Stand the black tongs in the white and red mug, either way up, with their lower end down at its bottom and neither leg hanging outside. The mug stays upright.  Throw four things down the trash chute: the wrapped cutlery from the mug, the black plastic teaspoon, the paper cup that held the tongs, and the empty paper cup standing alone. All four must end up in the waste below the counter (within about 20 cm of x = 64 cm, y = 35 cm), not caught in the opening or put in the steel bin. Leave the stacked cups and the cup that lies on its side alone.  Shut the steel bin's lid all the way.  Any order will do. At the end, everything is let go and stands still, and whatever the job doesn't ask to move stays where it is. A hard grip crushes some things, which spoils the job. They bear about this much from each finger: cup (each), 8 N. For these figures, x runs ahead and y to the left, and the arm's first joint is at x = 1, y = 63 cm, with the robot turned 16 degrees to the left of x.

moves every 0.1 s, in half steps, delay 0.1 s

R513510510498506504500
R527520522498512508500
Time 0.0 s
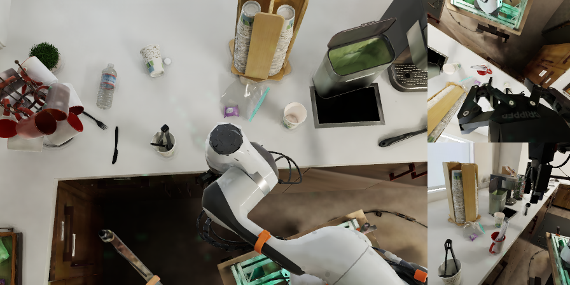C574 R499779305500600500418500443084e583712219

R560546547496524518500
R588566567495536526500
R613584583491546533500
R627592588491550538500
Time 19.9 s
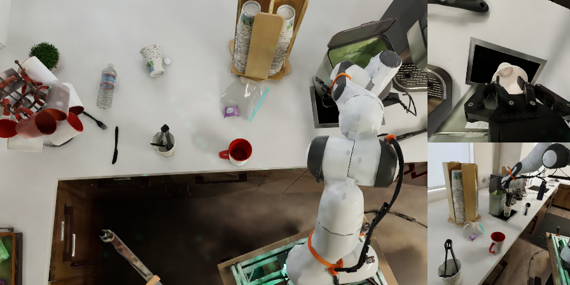C574 R631861393501600500404501471051e579737304

hold
hold
hold
R501500498500500500493
R501500498500500500493
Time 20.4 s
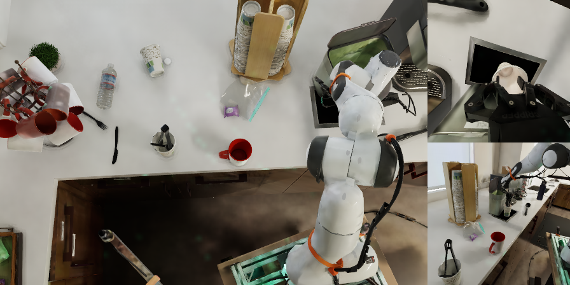C574 R631861393501600500404501471050e578737304

R501500498500500500494
hold
hold
R500500500
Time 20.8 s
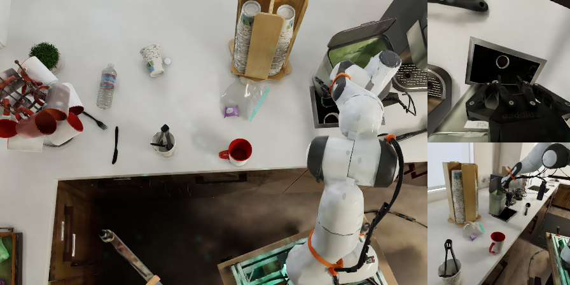C574 R631861393501600500404501471043e578737304

hold
hold
hold
R480492491500502500540
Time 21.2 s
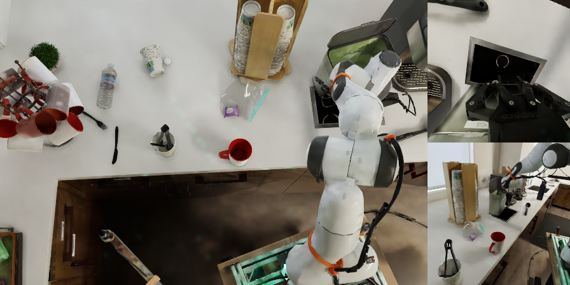C574 R631861393501600500404501471043e578737303

R462482482500504500540
R416462463500508500539
R374442444500512500530
R340424430498516499521
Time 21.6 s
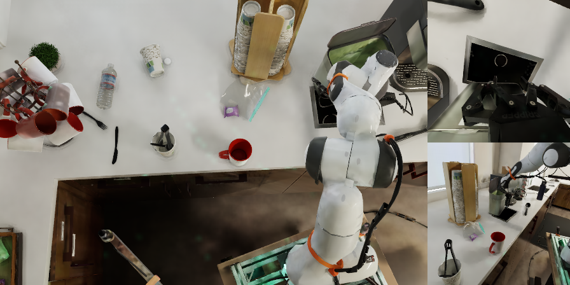C574 R626860393500600501404500472068e576735301

R324416418497516501512
R319414416497518501500
R321416415497520501500
R326420419496524500500
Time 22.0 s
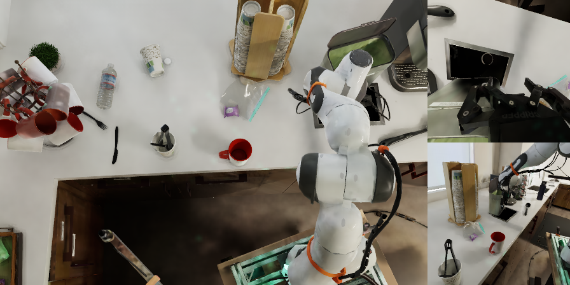C574 R600849388500600500402500478084e569725289

R326424424496528500500
R328426425493532501500
R331426426493534501500
R332426429493534501500
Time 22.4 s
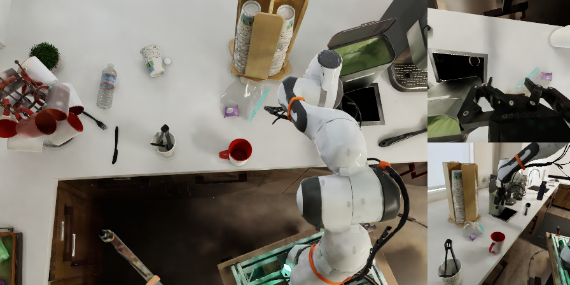C574 R572838382499600500400499491084e567717276

R333426431492534498500
R335426432492534498500
R338428436493534497500
R342428442493534497500
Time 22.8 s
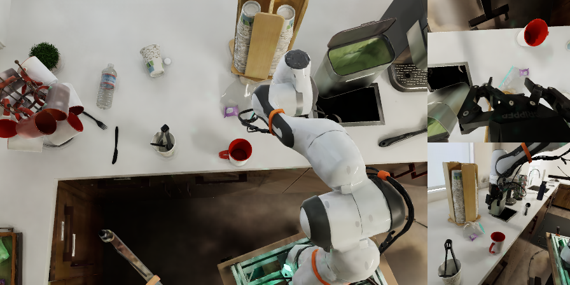C574 R544828375496600499400496506084e567714268

R343428449492536494500
R343434454492538494500
R342442455492540494500
R337454457492540494500
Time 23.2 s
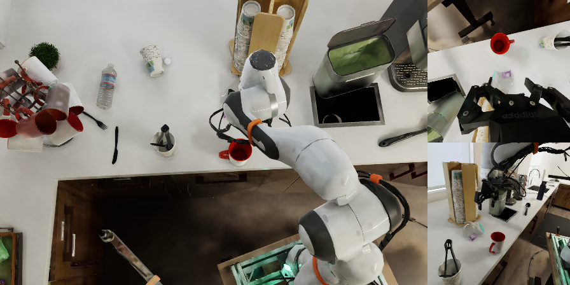C574 R514817367493600498403494525084e563713265

R333466460490542493500
R325482463490542493500
R322494466490542493500
R318504469490544493500
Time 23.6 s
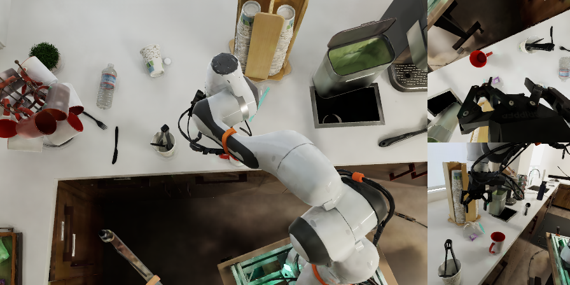C574 R487811361492600497409494542084e556715266

R317508470490546493500
R332522473490542493500
R345534477492538494500
R395552484492530494500
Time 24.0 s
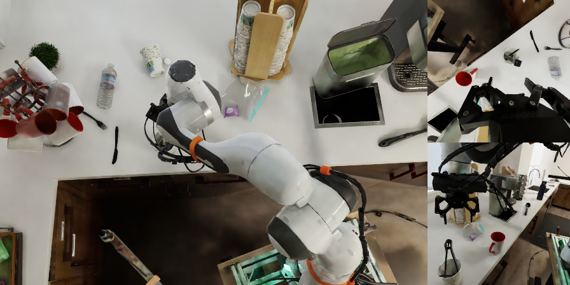C574 R460813356490599496419495558084e545720270

R436564490494522493500
R472548498494516493500
R489526504498512495500
R494508504499508497500
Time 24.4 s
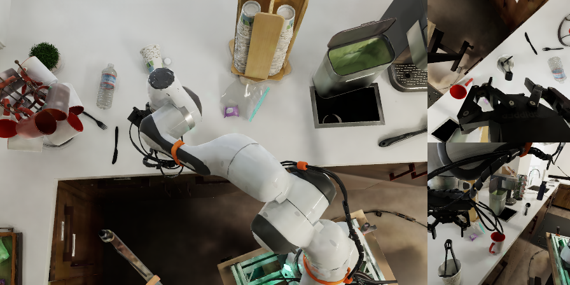C574 R452821354492600494423498564084e538725273

R495498502499508497500
R497498501499506497500
R498500499499506497500
hold
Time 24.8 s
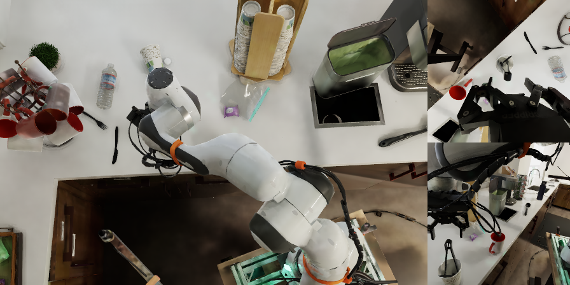C574 R452821355492600495424497565084e537726273

hold
hold
R502500496
R502498496
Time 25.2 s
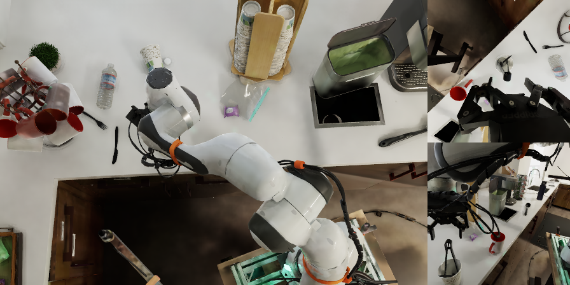C574 R451821355492600494425498566084e537726273

R502498496
hold
hold
hold
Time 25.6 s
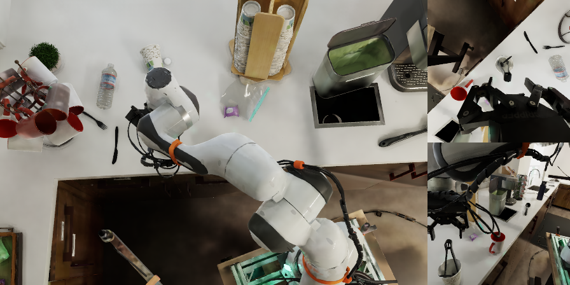C574 R451821354493600494425499566084e536726273

hold
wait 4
R498534499500500500460
R493570497500500500460
R491588496500500500460
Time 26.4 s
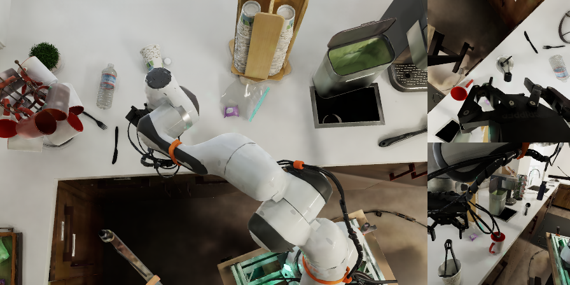C574 R451822354494600493425499566078e536727274

R486594496501500503460
R486562496503500503460
R488528497502500505460
R491500496501500507460
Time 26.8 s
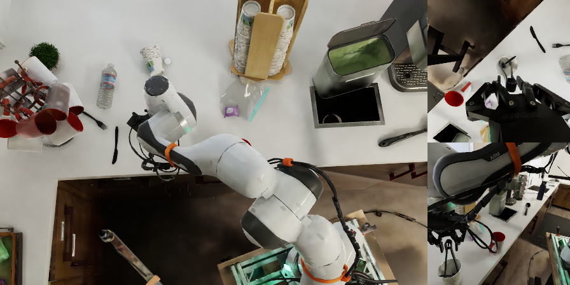C574 R451835354497600493425502566036e532730275

R493488497501502507465
R493488497501502507474
R493490497501502507477
R495492496501502507477
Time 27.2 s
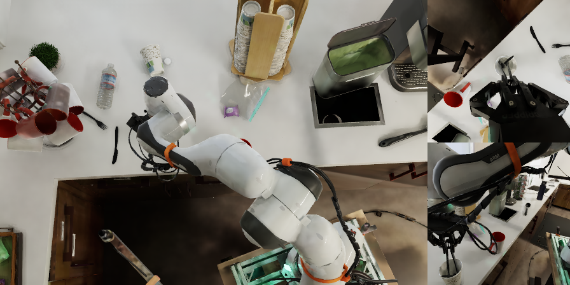C574 R451834354496600494425501566024e532730275

R495492496501500507477
R495492496501500507490
R495492496501500507490
R495494496499500506490
R499496493
R501500494
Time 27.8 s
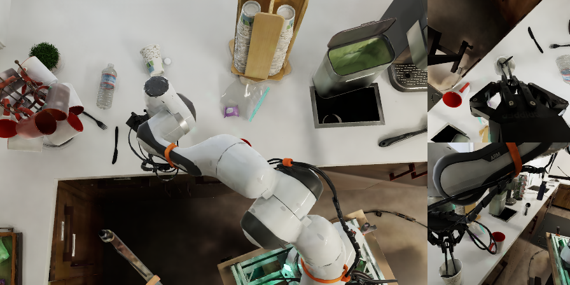C574 R450833354495600494425500566024e533730275

R503502495
hold
hold
hold
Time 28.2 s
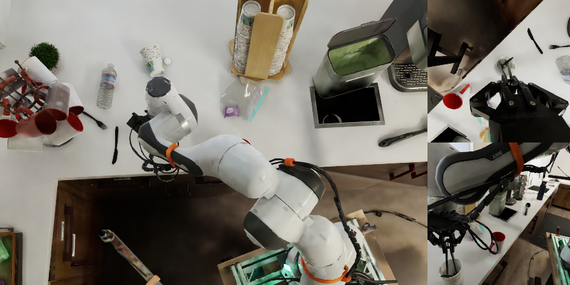C574 R450833353493600494425499566024e533729275

hold
hold
R501478503
R502456505
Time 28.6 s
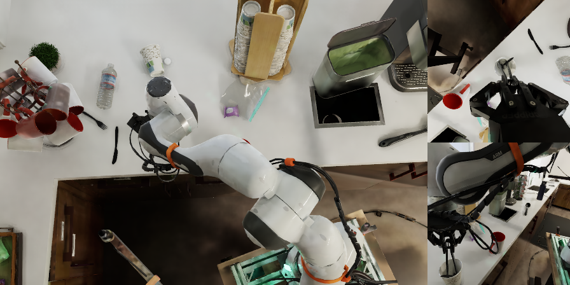C574 R450833353493600494425499566024e534728275

R506412507
R510376507
R515350509
R519340511500502496490
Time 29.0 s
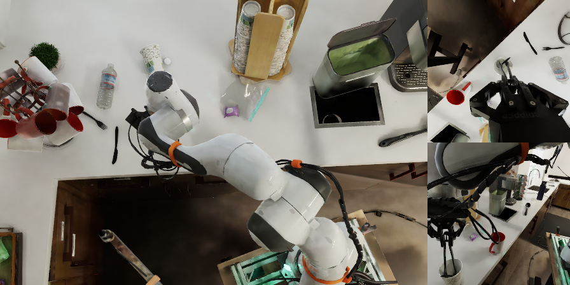C574 R450819354490599494425497566024e538725273

R548368507502506492490
R574400501502510490490
R621450490502520486490
R658484478503526484490
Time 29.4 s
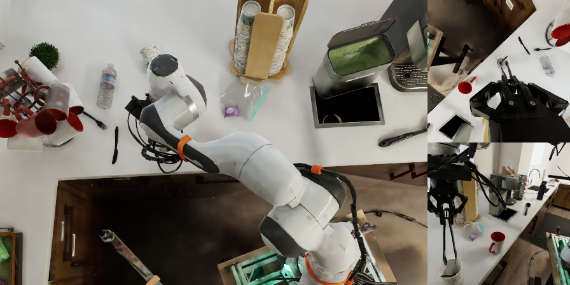C574 R455801354489599494426495567024e544721270

R689508464503530484490
R699512456504532486490
R701512452505534489490
R700510449507534490490
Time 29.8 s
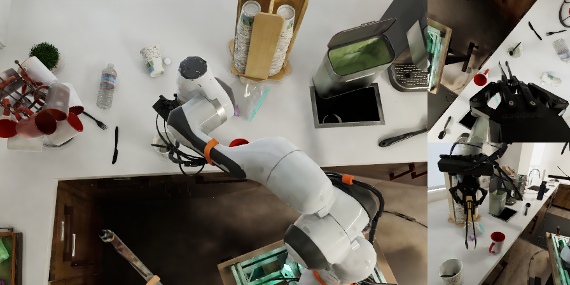C574 R480801352495600495434500575024e557714262

R691508450508534493490
R683508453508532493490
R648506461507526494490
R615504472507522494490
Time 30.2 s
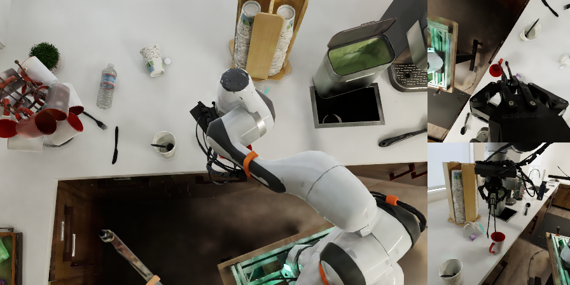C574 R507802345498600497446502584024e574709251

R568502485506516496490
R535500496506512496490
R517500506506508496490
R509500513504506495490
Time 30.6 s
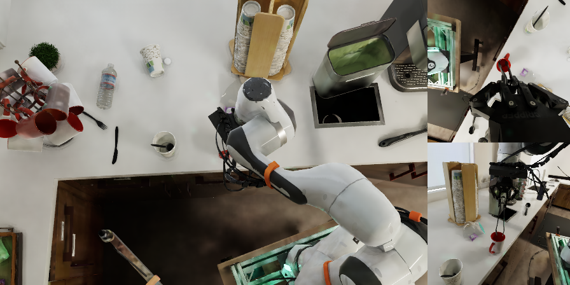C574 R517803341498600498450501587024e582709244

R508500515504506495490
R508498515504506495490
R507498514504506495490
R504498511
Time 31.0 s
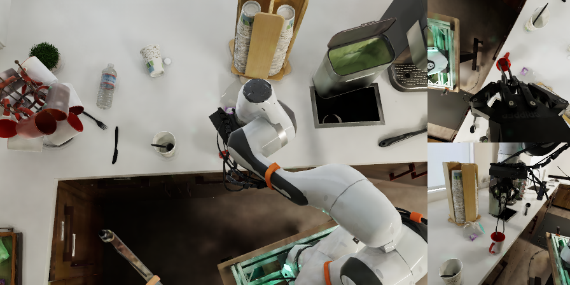C574 R519803342499600500452500588024e583709243

R499498506
R498498504
R497498503
R498498504
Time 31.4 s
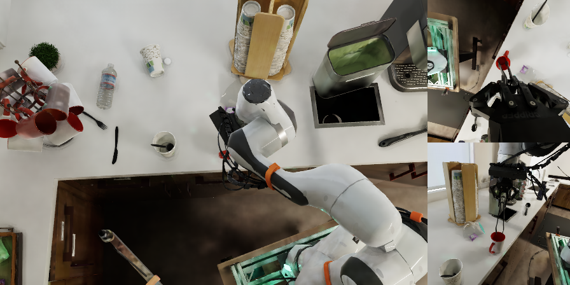C574 R519803342500600500453500588024e583709244

R498498504
R498498504
hold
hold
hold
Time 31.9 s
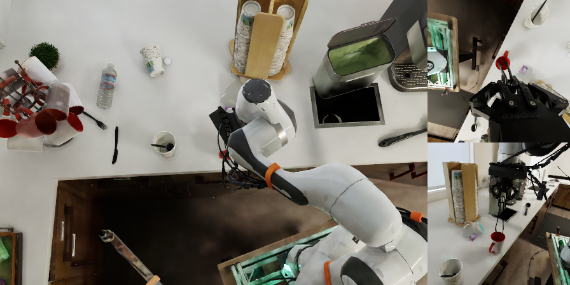C574 R519803342500600500453499588024e583709244

hold
hold
hold
hold
R501520498
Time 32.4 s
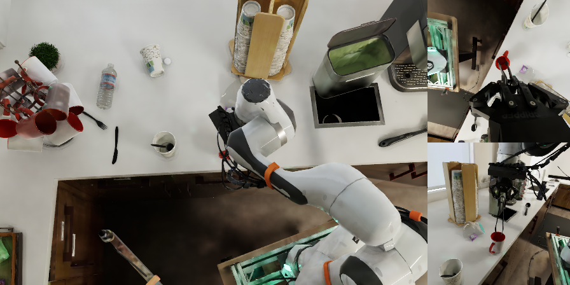C574 R518803343500600500453500588024e582709245

R501540498
R500580500
R500614500
R503632497
R504636495
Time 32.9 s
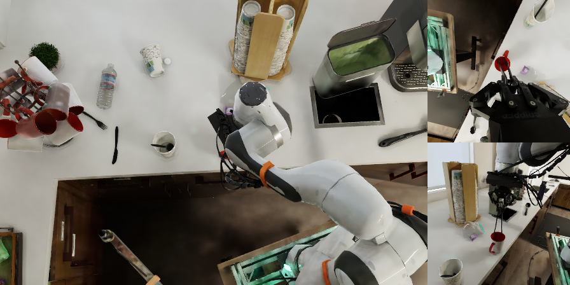C574 R518813344501600500453500588024e579709247

R503610495
R503586493
R502560492
R502546492499500506490
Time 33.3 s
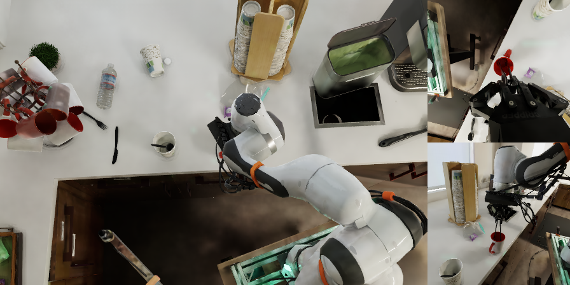C574 R518829344503600501453501588024e573709253

R502530492498500508490
R502518490498498508490
R502510490498498508490
R502506490498498508490
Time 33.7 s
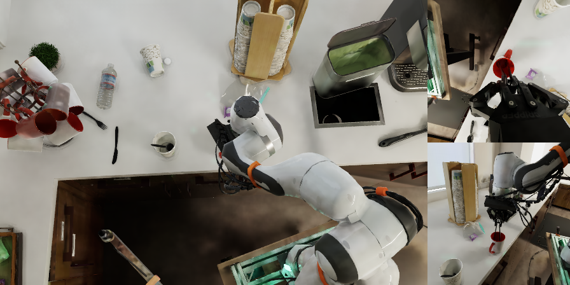C574 R518833344503600501453501588024e571710255

R502504490498498508490
R502504490499498506490
R504504491
R504500491
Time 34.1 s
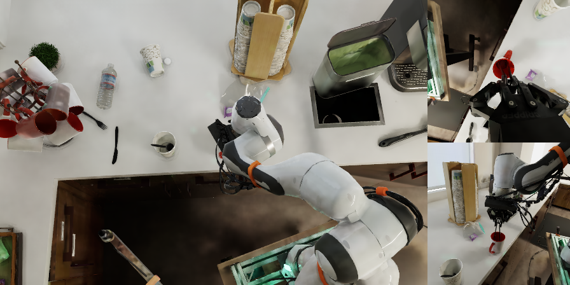C574 R518834344501600500453500588024e571710255

R502496492
R501494494
R498494495
R497496497
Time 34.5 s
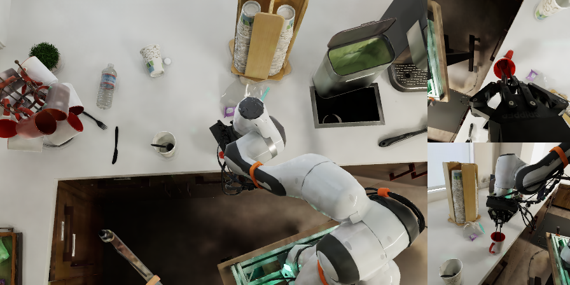C574 R519834343500600500453500588024e572709254

hold
hold
hold
hold
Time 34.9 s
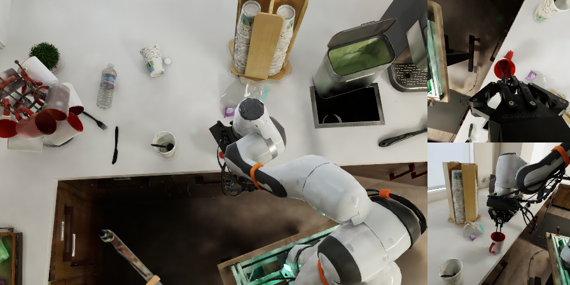C574 R518834343500600501452499588024e573709254

hold
R501502503498502499520
R501502503498502499520
R499502502498502499520
R499502502498500499513
